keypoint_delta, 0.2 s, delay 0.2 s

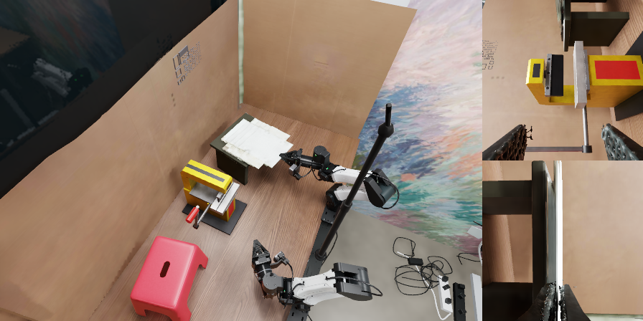R 199 1132 907, -95 4 30, -3 -100 2, 2. L 63 1157 463, -26 0 96, 2 100 0, 54. Camera 1367, 0 79 61, 100 0 0

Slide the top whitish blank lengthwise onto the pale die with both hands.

R501484499500485505501494503 L500500500500495500500504500
